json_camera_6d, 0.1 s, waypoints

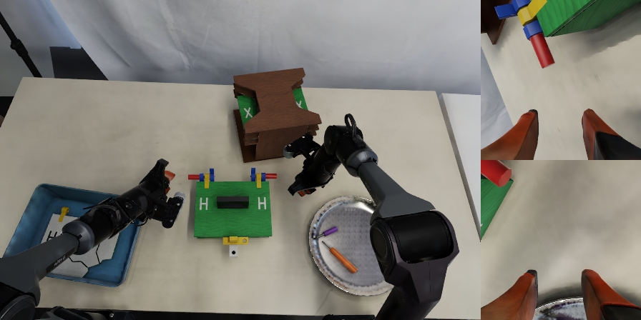R 171 69 859, -16 50 85, 80 -44 41, 35. L -183 55 834, 29 -26 92, -39 85 36, 31. Camera 878, 2 -46 -89
{"right": {"position": [0.171, 0.069, 0.859], "rotation": [-0.582, -0.744, 0.328, 0.797, -0.443, 0.411], "gripper": 0.035}, "left": {"position": [-0.183, 0.055, 0.834], "rotation": [0.875, 0.464, -0.142, -0.392, 0.848, 0.356], "gripper": 0.031}}

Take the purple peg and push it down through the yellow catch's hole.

{"right": {"position": [0.185, 0.074, 0.854], "rotation": [-0.406, -0.819, 0.405, 0.895, -0.266, 0.358], "gripper": 0.036}, "left": {"position": [-0.164, 0.088, 0.815], "rotation": [0.780, 0.580, -0.236, -0.423, 0.766, 0.484], "gripper": 0.031}}
